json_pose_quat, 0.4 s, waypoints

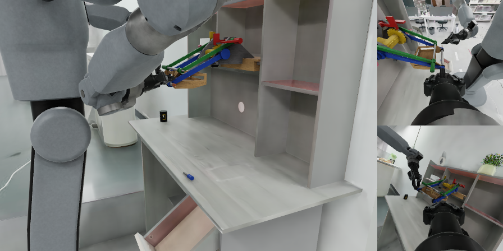R 339 -29 300, 82 57 -1, 53 -75 38, 0. L 341 166 275, 0 -71 -70, -100 0 0, 22. Camera 25 -881 410, 38 88 -28, 92 -40 0
{"right": {"position": [0.339, -0.029, 0.300], "rotation": [0.076, -0.623, -0.342, -0.699], "gripper": 0.000}, "left": {"position": [0.341, 0.166, 0.275], "rotation": [0.272, 0.652, -0.653, 0.273], "gripper": 0.022}}

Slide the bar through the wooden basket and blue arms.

{"right": {"position": [0.349, -0.026, 0.300], "rotation": [0.074, -0.623, -0.340, -0.700]}, "left": {"rotation": [0.266, 0.656, -0.651, 0.273], "gripper": 0.000}}
